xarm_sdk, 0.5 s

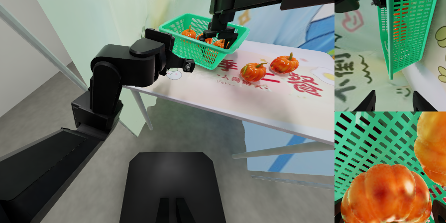R 669 -193 39, -21 -15 -97, 1 -99 15, 91. L 557 23 126, 92 -35 -19, -15 15 -98, 39. Base. Camera 218 28 288, 50 0 -87, -1 -100 0
right.set_servo_cartesian([669.3, -192.9, 39.1, 171.2, 11.9, -1.0])
right.set_gripper_position(771)
left.set_servo_cartesian([557.2, 23.4, 126.0, -101.2, 4.8, -111.8])
left.set_gripper_position(329)
base.move(0.0, 0.0, 0.0)

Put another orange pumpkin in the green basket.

right.set_servo_cartesian([672.8, -205.4, 127.1, 176.1, 1.2, -0.5])
right.set_gripper_position(847)
left.set_servo_cartesian([557.2, 23.4, 126.0, -101.2, 4.9, -111.9])
left.set_gripper_position(344)
base.move(0.0, 0.0, 0.1)
